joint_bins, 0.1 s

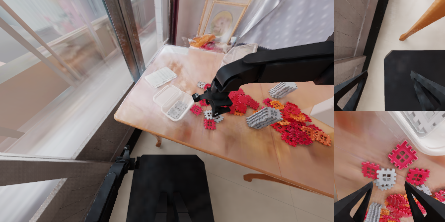R joints -89 43 115 -107 -76 29 69, 449 -185 46, -11 -5 -99, 99 9 -11, 74. L joints -30 -8 3 88 8 -3 -41, 251 266 -295, 30 0 -95, -1 -100 0, 99. Torso joints 120. Base. Camera 219 24 422, 50 0 -86, 0 -100 0

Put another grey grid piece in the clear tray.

133 129 126 128 128 128 129 192 128 128 128 128 128 128 128 253 128 128 128 128
